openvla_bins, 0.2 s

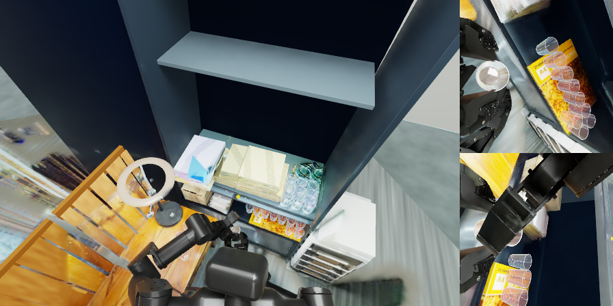R 31 453 1302, -7 -51 86, 100 -3 6, 53. L 31 426 1279, 47 25 84, 57 64 -51, 49. Camera 1397, 2 -63 -78

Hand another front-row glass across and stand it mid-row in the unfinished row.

129 136 121 128 128 128 167 127 127 126 127 127 128 126
